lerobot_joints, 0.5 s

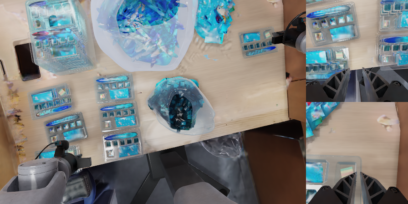R joints -7 -33 -40 -53 108 21 11, 535 -492 76, 51 0 -86, 0 -100 0, 5. L joints -66 -49 117 -125 -126 24 2, 233 367 157, 1 0 -100, -14 -99 0, 21. Camera 334 126 889, 4 -8 -100, -22 -97 7
{"right_j1.pos": -6.7, "right_j2.pos": -33.2, "right_j3.pos": -40.1, "right_j4.pos": -53.2, "right_j5.pos": 107.7, "right_j6.pos": 21.2, "right_j7.pos": 10.7, "right_grip.pos": 6, "left_j1.pos": -66.3, "left_j2.pos": -49.5, "left_j3.pos": 117.1, "left_j4.pos": -125.1, "left_j5.pos": -126.2, "left_j6.pos": 23.5, "left_j7.pos": 1.7, "left_grip.pos": 25}

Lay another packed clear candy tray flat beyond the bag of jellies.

{"right_j1.pos": -14.5, "right_j2.pos": -38.7, "right_j3.pos": -39.5, "right_j4.pos": -44.1, "right_j5.pos": 109.9, "right_j6.pos": 18.4, "right_j7.pos": 14.2, "right_grip.pos": 1, "left_j1.pos": -51.5, "left_j2.pos": -38.5, "left_j3.pos": 112.9, "left_j4.pos": -115.6, "left_j5.pos": -122.8, "left_j6.pos": 18.7, "left_j7.pos": 5.2, "left_grip.pos": 27}
